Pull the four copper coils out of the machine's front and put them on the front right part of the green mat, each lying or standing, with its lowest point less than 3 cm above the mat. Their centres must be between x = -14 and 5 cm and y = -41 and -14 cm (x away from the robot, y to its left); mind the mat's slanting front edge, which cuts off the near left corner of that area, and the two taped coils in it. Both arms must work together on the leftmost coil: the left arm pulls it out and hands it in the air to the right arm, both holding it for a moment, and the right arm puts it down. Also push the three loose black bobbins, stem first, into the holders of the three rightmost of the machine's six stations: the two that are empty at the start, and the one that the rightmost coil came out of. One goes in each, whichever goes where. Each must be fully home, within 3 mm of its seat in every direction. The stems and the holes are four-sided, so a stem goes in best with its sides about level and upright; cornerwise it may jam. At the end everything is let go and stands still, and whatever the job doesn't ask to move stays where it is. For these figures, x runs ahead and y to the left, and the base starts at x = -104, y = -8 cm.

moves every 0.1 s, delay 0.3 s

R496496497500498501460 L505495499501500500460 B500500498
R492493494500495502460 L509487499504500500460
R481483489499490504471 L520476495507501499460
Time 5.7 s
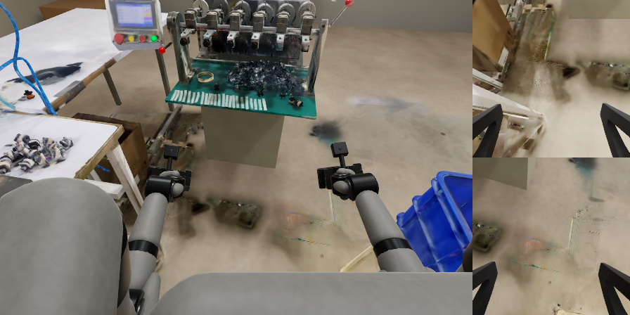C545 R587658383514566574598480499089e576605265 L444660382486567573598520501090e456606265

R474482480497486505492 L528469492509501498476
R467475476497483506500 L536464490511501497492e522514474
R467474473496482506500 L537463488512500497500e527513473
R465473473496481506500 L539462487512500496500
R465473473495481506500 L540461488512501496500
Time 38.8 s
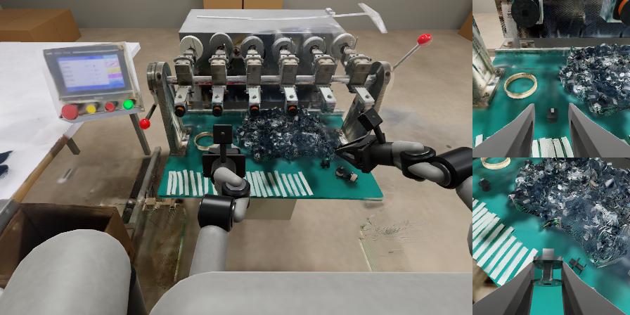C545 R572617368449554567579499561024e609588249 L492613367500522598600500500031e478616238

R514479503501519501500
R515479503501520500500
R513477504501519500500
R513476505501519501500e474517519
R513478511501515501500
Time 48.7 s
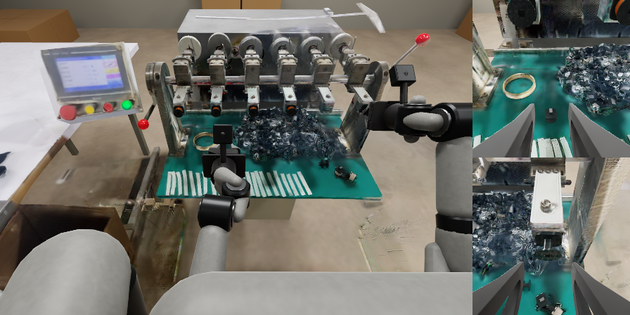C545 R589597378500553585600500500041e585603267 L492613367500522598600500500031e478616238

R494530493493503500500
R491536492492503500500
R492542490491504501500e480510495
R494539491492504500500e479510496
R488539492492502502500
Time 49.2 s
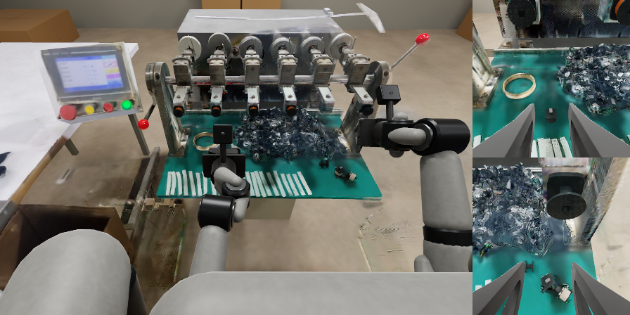C545 R585612374503563578600500497041e580607263 L492613367500522598600500500031e478616238

R491524494495501502500
R494524495494502501500
R493530496493503500500
R490534495492503501500e479505503
R490527505491504501500e476500516
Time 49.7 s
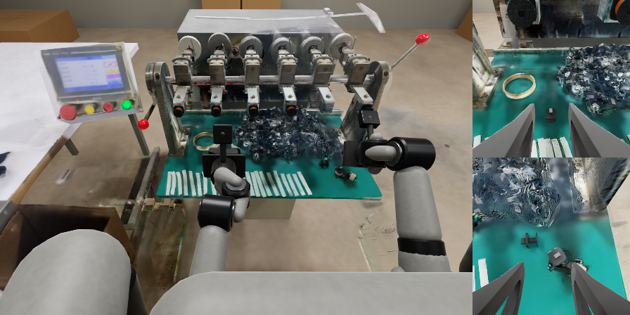C545 R582626371505570571600500492041e573610262 L492613367500522598600500500031e478616238

R486525514490503503500
R488513513494501502500
R495497517497502500500
R496499518496502500500e484490525
R494500519496502500500e483489525
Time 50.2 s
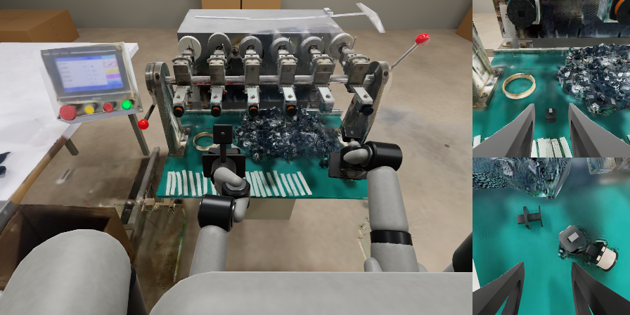C545 R577642372507581558599501487041e565609268 L492613367500522598600500500031e478616238

R491498517498501502500
R495499513498501501500
R499499509498501500500
R499499508498501500500
R500499508e490493511
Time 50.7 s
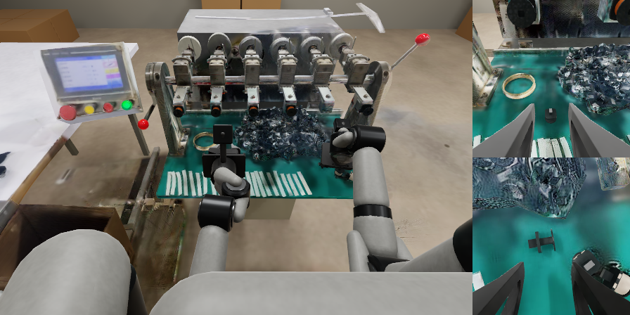C545 R575642379508584553599500485041e560606277 L492613367500522598600500500031e478616238

R500498508498502499500e489493511
R494499508
R495498506
R499499503
hold
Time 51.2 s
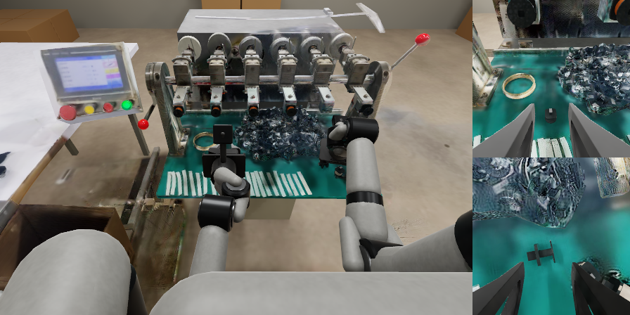C545 R575642383510586550598499483041e557602282 L492613367500522598600500500031e478616238

hold
hold
hold
hold
hold
hold
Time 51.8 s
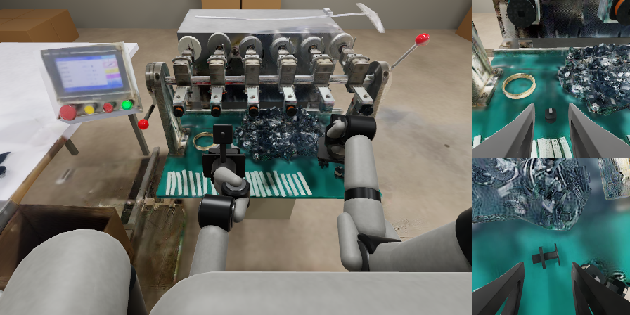C545 R574642383510586549598499482041e557601283 L492613367500522598600500500031e478616238

R500504503
R499510505
R499513505
R499512504
R501510504
R501507504500500500500
R500505503
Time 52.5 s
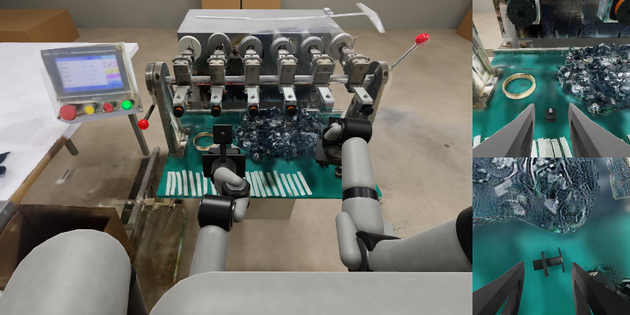C545 R574647385509587549598499482041e556601284 L492613367500522598600500500031e478616238

R500505503
R499506502
R500507500
R500506500
R500504500500499500495e494501500
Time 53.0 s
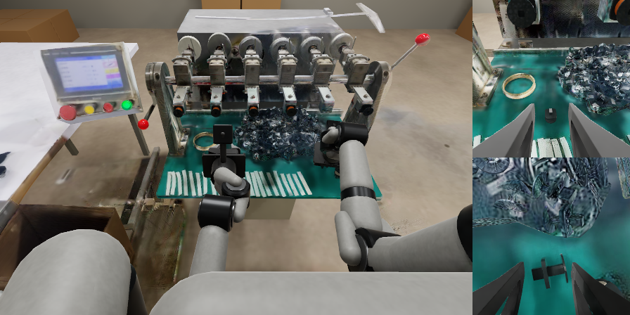C545 R574651386509587549598500482041e556600285 L492613367500522598600500500031e478616238

R500502500500499500495e494500500
R498500501501500501492
R498499501501500501492
R500500500500500501492
R501500500500500500492
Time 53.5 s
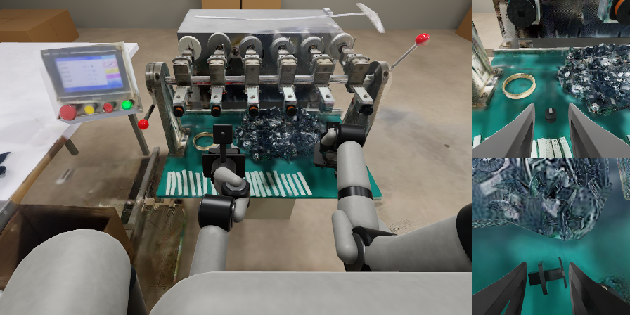C545 R574652387509587549598499482034e555600286 L492613367500522598600500500031e478616238

R500500500500500500495
R500500500500500500495
R500500500500500500506
hold
hold
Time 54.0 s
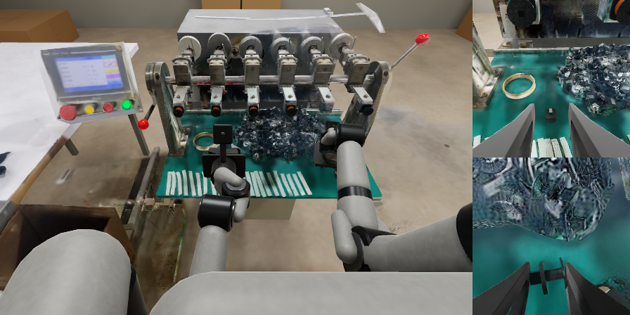C545 R574652387509587549598500482031e555600286 L492613367500522598600500500031e478616238

hold
R499495499
R499490499
R493487496
R487487492
R476494485500498500500
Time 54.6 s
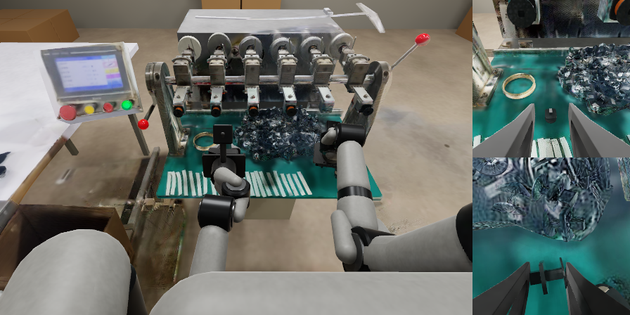C545 R574650387509586550598500482031e554600285 L492613367500522598600500500031e478616238

R472501479
R477506480
R478505481
R479501483
R477499485499499499500
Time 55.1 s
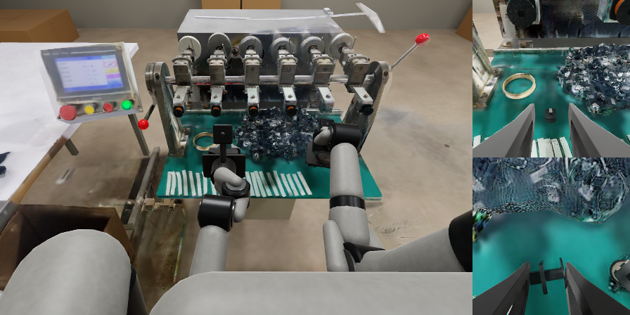C545 R564647381507586551599501484031e550604280 L492613367500522598600500500031e478616238

R485502487
R491503490e485503491
R492504491e484502491
R486504493
R490502495
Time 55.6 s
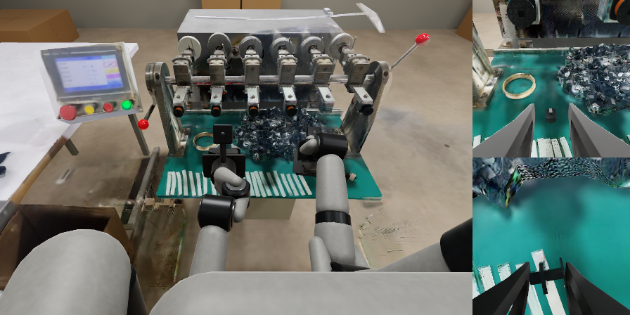C545 R556648374509586550599499484031e543608273 L492613367500522598600500500031e478616238

R494501496
R496502498
R498505499
R500506500
R500505499
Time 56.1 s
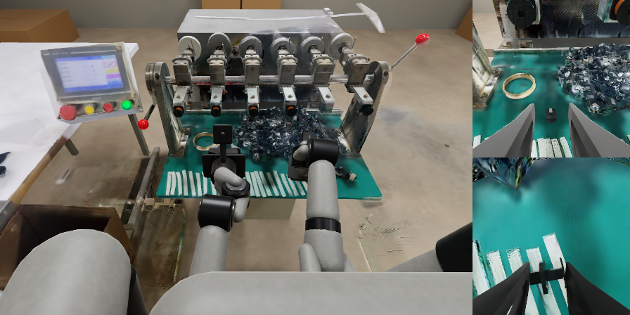C545 R550650371506587549599501485031e539608271 L492613367500522598600500500031e478616238

R500504498e494500498
R501502499e494499499
R497501500
hold
hold
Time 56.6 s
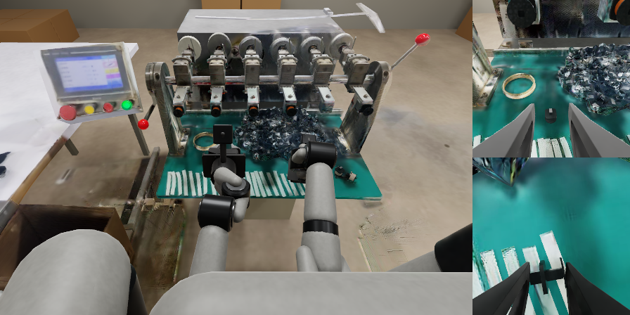C545 R551651371508587549599499484031e538608270 L492613367500522598600500500031e478616238

R499500500500499500514
R499500500500499500510
R499500500500499500505
hold
hold
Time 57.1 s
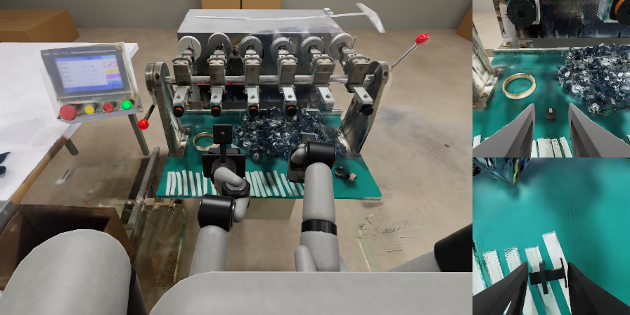C545 R551651371508587549599500484041e537608270 L492613367500522598600500500031e478616238

hold
hold
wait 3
R500496501501499500520
R500492501501498500520
R501493501502494500512
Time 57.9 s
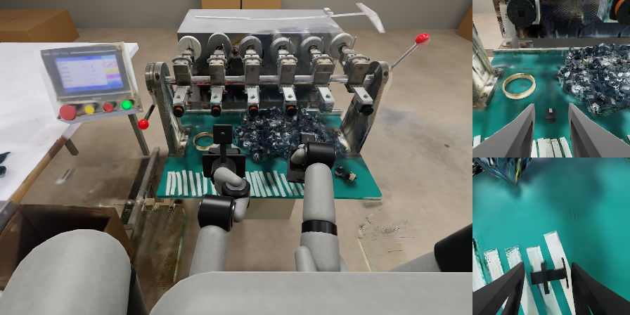C545 R551652371508587549599500485041e538609270 L492613367500522598600500500031e478616238

R502496500503489500500
R503499500504485499500
R504499500505483499500
R503498501506482500500
R504497502506482500500
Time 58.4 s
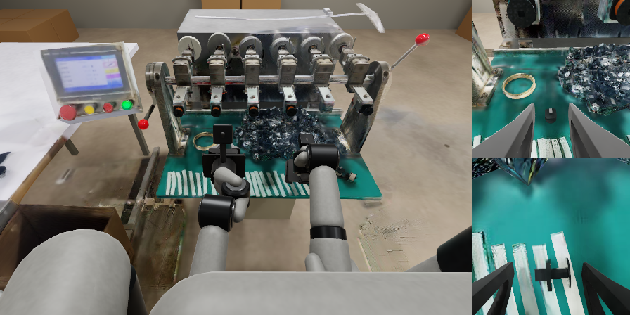C545 R550651371501585552600501497060e545610268 L492613367500522598600500500031e478616238

R503497502506481500500
R502497501506481501500
R503497501506482501500
R502497501506482501500
R503497501505481502500
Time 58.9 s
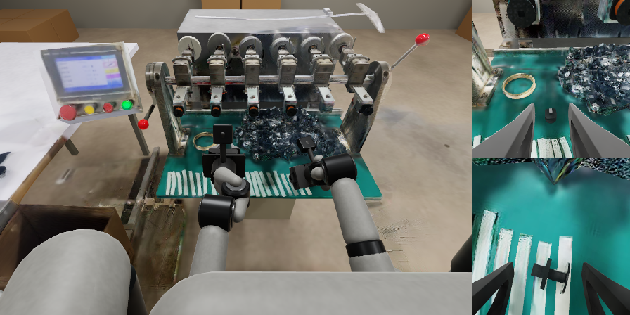C545 R550651370481580557595501530060e564611262 L492613367500522598600500500031e478616238

R503497501505481502500
R506498502505483502500
R504500500504483503500
R504501500503482503500
R505499502504482503500
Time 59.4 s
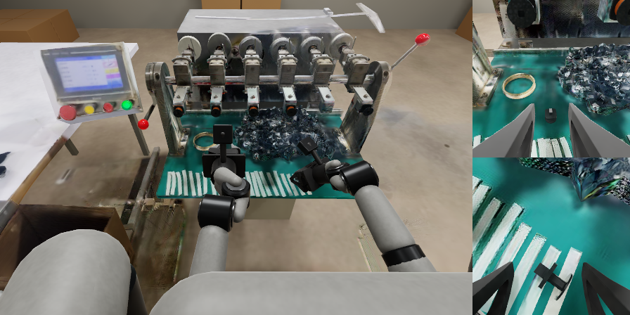C545 R549650371459573554580500561060e580608260 L492613367500522598600500500031e478616238

R505498502504482504500
R504498502503483504500
R504498502503483504500
R503496502503482504500
R504496503502482505500
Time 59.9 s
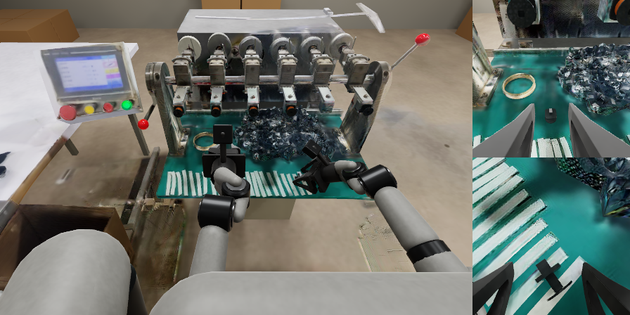C545 R549651370437567541555500584060e588602262 L492613367500522598600500500031e478616238

R503496503502483505500
R501495504502483505500
R498494504503482506500
R499494505502485505500
R499494505501487505500
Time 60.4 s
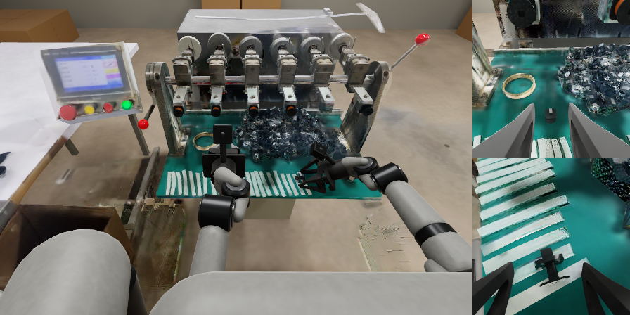C545 R550652369422560516521501598060e589596273 L492613367500522598600500500031e478616238

R499495505502490504500
R498494505502492503500
R496495504501495502500e491482522
R496496504e497488511
R497496504
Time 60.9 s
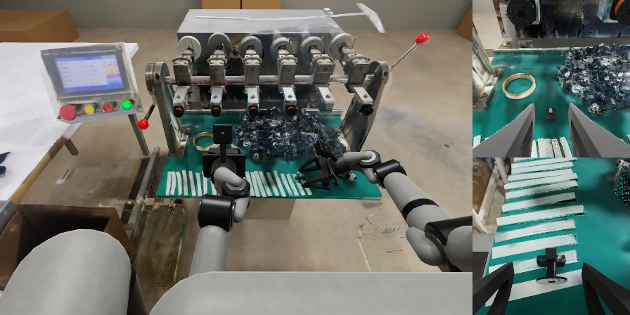C545 R551651369415553499499501600060e583589286 L492613367500522598600500500031e478616238

R498498503
R499499502
R499499502
R499499502
R499499502
R499499502
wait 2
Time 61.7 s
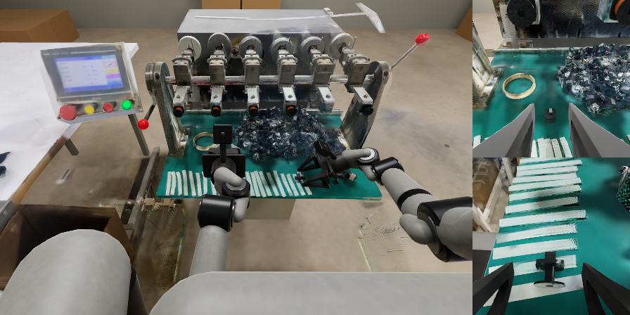C545 R550651369415553497496501600060e581586291 L492613367500522598600500500031e478616238

hold
R501502500500501500495
R502504501500502500495
R502504500500501500492
R501503498500500499492
R499501498500500499492
R500500500500500500492
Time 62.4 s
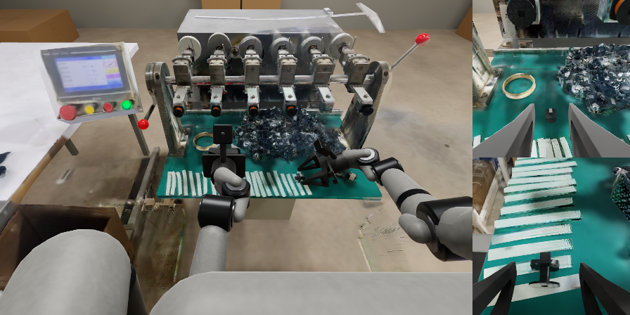C545 R551651370415552499499500600053e581585291 L492613367500522598600500500031e478616238

R503502499499501500492e500496503
R502504496498500500492
R499501498500499500492
R501499501500500500492
R499500500500500500492
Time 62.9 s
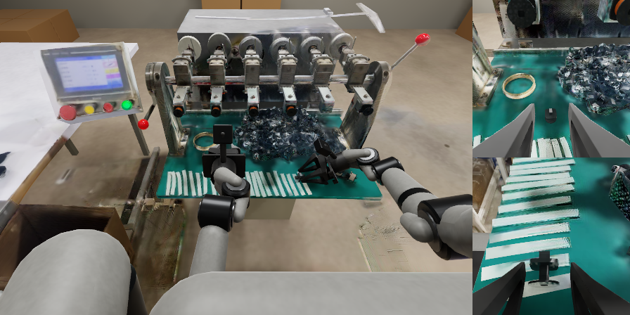C545 R551651370415553499499500600038e581585291 L492613367500522598600500500031e478616238

R500500499500500500492
R500501499500499500492
R502499501500500500492
R500500500499500500495e501501499
R498500499500499500495
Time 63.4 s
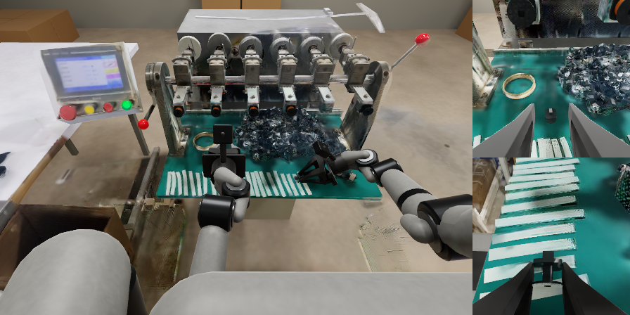C545 R551651370415553499499499600024e581585291 L492613367500522598600500500031e478616238

R499499500500500500506
R500502498
hold
hold
hold
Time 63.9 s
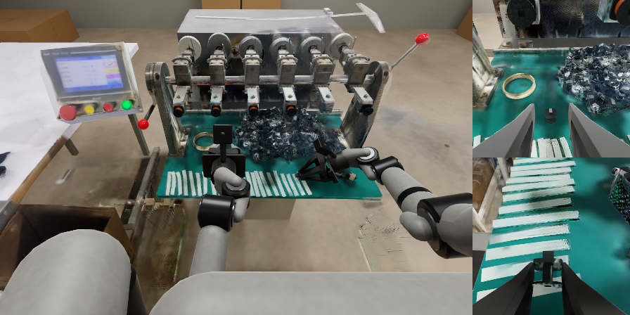C545 R550650370415553499498499600024e581585292 L492613367500522598600500500031e478616238

hold
hold
hold
hold
hold
hold
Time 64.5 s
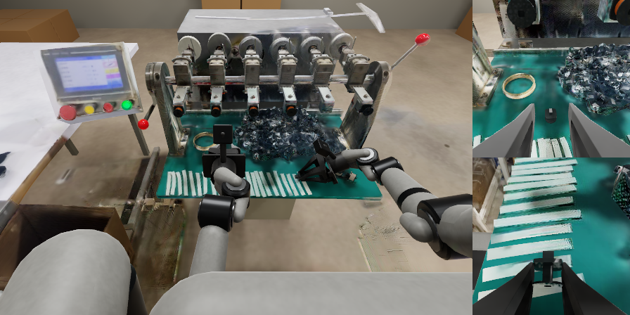C545 R550651370415553499498499600024e582585290 L492613367500522598600500500031e478616238

hold
R501493500
R500485500
R503476501501504500500
R506471501500508499500
R508477498499512499500e538490472
R508484498499516499500e534489473
R509487497499519499500
R508485498500520499500
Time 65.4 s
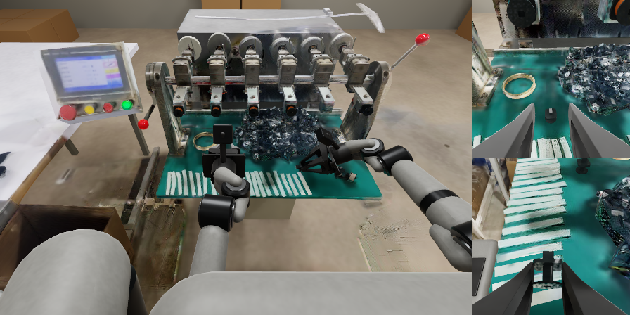C545 R550638372415552508508499600024e594585280 L492613367500522598600500500031e478616238

R506484498500519499500
R506484499499520499500
R507482500499520499500
R506482500500520499500
R505483500500520500500
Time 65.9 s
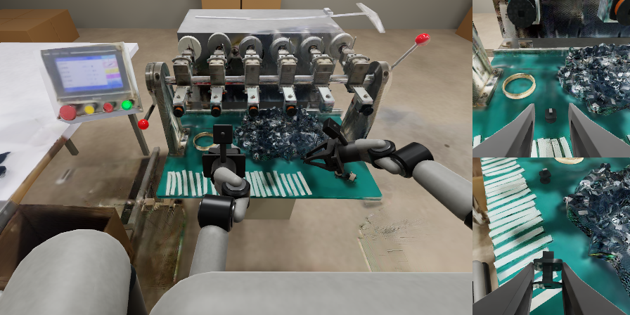C545 R552630371422553533539499592024e606581269 L492613367500522598600500500031e478616238

R505484499500519500500
R505483499500519500500
R505482500500520500500
R503481500499520500500
R503482500499520500500
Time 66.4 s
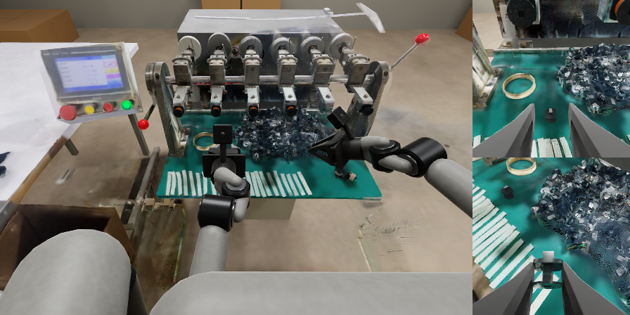C545 R554620372439553559569499572024e611580261 L492613367500522598600500500031e478616238

R501479501501520501500
R502480501501520501500
R502480500500519502500
R502479501500519502500
R502478502501519501500e417565507
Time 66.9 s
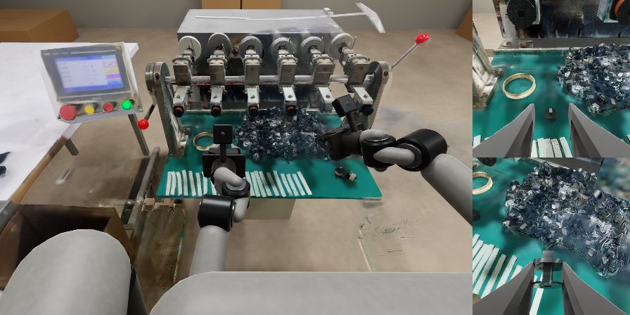C545 R558610372466555576591498542024e606586260 L492613367500522598600500500031e478616238

R500481502501520503500e406556511
R499482509501516505500
R500482518501511504500
R503488517501505501500
R502494512
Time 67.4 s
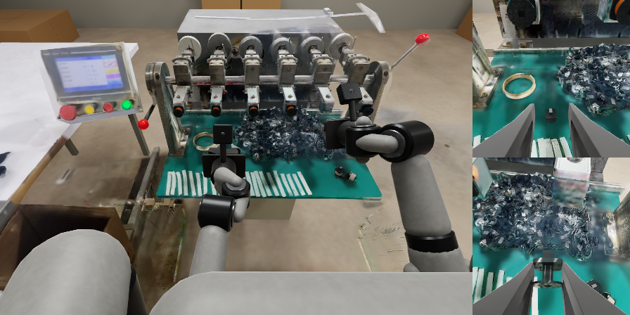C545 R560602372493555583599498510024e580607263 L492613367500522598600500500031e478616238

R502498509e490499507
R501500509e487500507
R499499508
R499499505
R500500503
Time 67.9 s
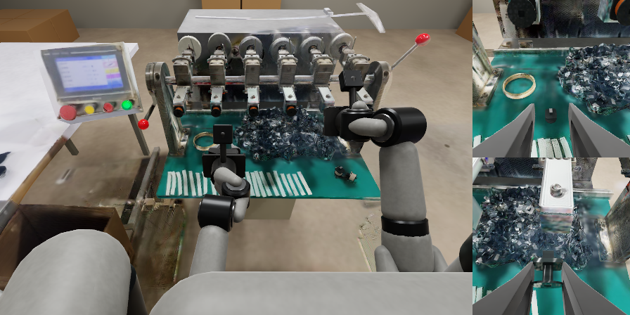C545 R562598378498554584600499503024e570608269 L492613367500522598600500500031e478616238

R499500502
R499501502
R499500502
R499500502
R499500502
hold
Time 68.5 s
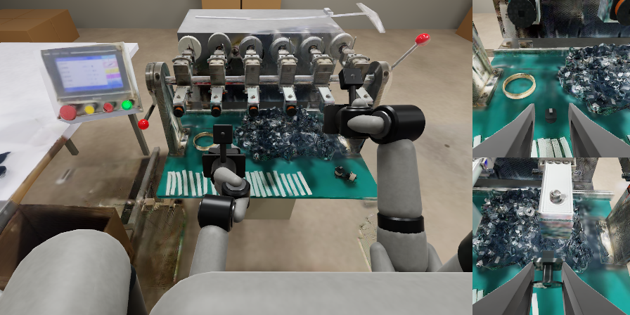C545 R562598378497554584600500503024e569608270 L492613367500522598600500500031e478616238

hold
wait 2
R501499502
R502499504
R502499504
R503498504e492500504
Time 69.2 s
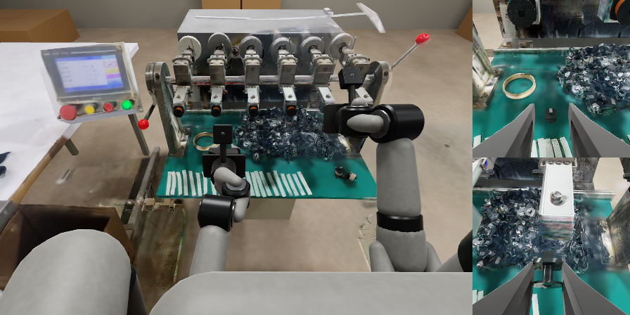C545 R561598379497554584600500504024e568607271 L492613367500522598600500500031e478616238

R503499504e491500504
R500498503
R500498502
R500499503
R500500502
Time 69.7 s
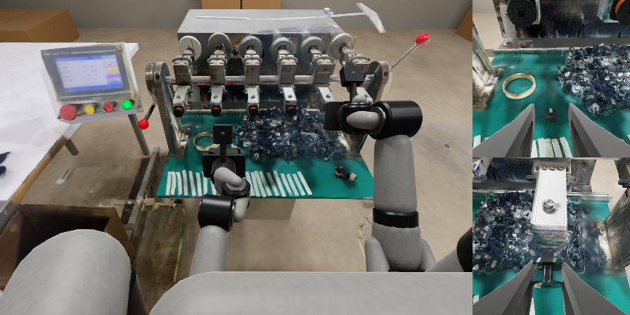C545 R563597381498554584600500503024e566607272 L492613367500522598600500500031e478616238

R501500502
hold
hold
hold
hold
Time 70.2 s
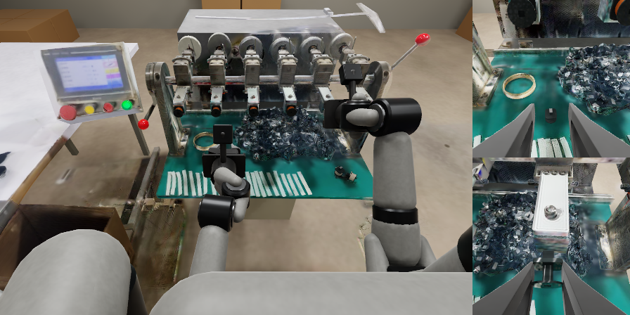C545 R563597382497554584600500504024e567606273 L492613367500522598600500500031e478616238

R500499501
R500499502
R501498502
R501498502
R501498502
R500499502
R500499503
R500500503e494500503
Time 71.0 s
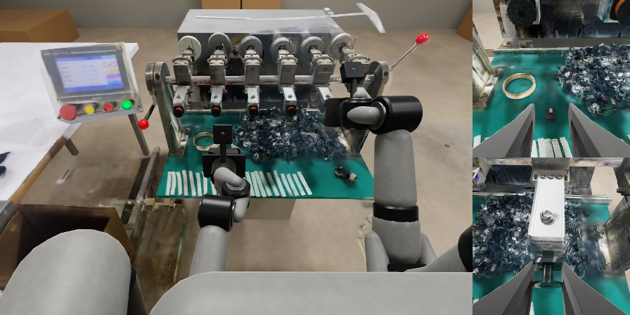C545 R563596383497554584600500503024e567606274 L492613367500522598600500500031e478616238

R500500503e494500503
R499500503
hold
hold
hold
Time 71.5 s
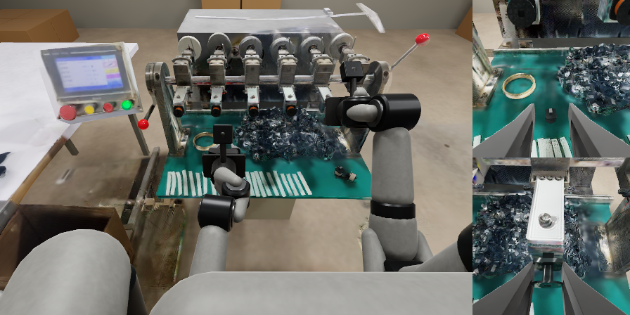C545 R563597384497555583600501504024e565606275 L492613367500522598600500500031e478616238

hold
R500499503500502499500
R500499505500503499500
R499499505
R500499505
R500499503
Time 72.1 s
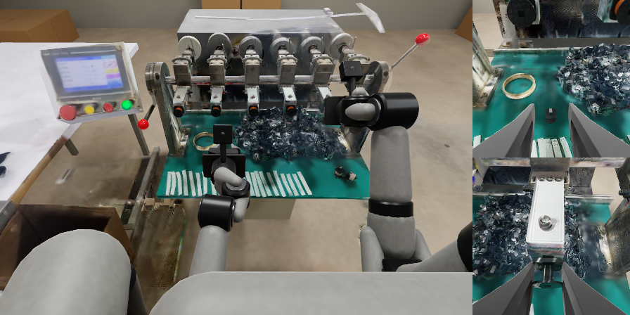C545 R563597385498555583600500503024e565605276 L492613367500522598600500500031e478616238

hold
hold
hold
R500499500500501500519
R500499499500501500519
R501499499501500500512
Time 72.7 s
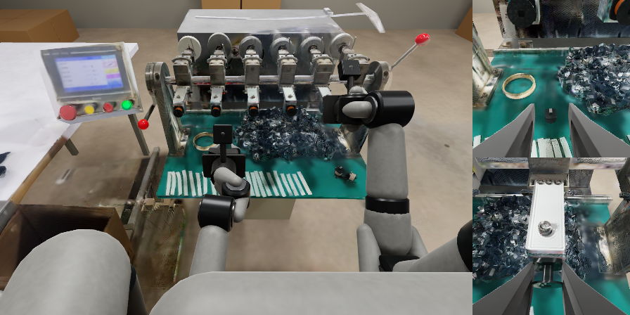C545 R563597386499555583600500502024e564605277 L492613367500522598600500500031e478616238

hold
hold
hold
hold
R500500493
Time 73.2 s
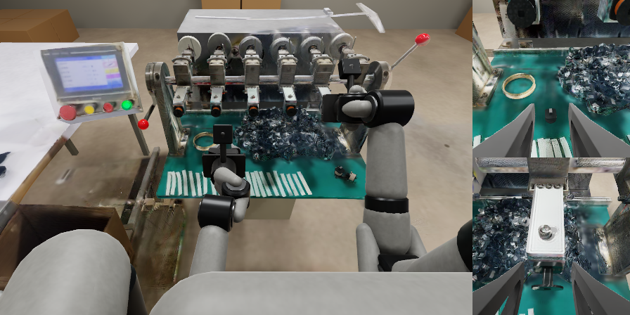C545 R563596386499555584600500501041e564605277 L492613367500522598600500500031e478616238

R499499487
R498502476499499500500
R497505469499497500500
R491504471500492500500
R487505475501488500500
R484503474503484501500
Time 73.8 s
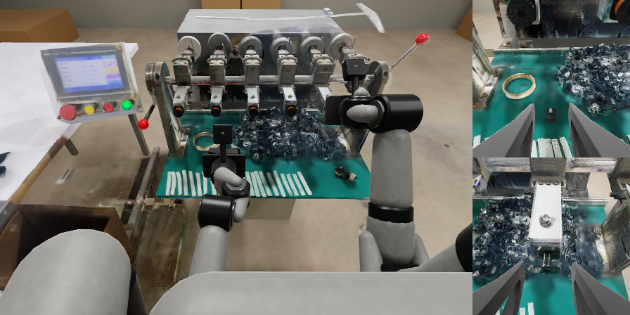C545 R563594379499552585600499502041e568606272 L492613367500522598600500500031e478616238

R483502471504482501500
R488502470503484499500
R488502470503484498500e614399472
R489504477502487498500e584401485
R486506481501489498500e557413497
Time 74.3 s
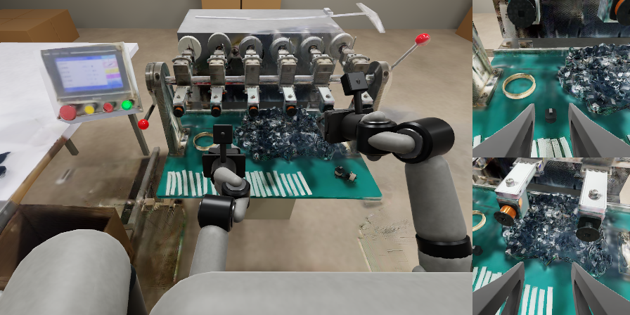C545 R554593368476547585596502527041e586603260 L492613367500522598600500500031e478616238

R483508499499496497500e501491508
R479503518500502498500
R482497520501504502500 L499502500
R485497518501504502500e460536514
R490498522501507500500
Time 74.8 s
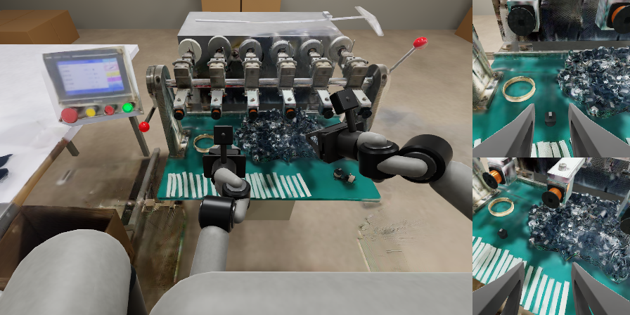C546 R546594365464545582591499541041e610577259 L492609371501521598600500499031e477612242

R484502519499505502500
R487499515500504501500
R496498514501508500500e460521508
R497501512500509500500e455523505
R493502508499508502500
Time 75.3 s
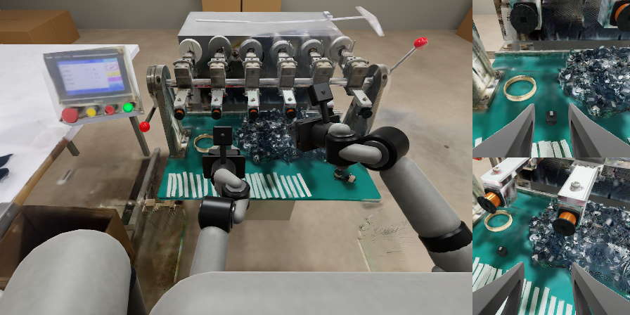C546 R538594375469543585594501534041e589595267 L492610371501521598600500499031e477612242

R494505505498505501500
R499504506498507500500
R502503507499510500500e461511501
R499503506499511501500
R497504503498506501500
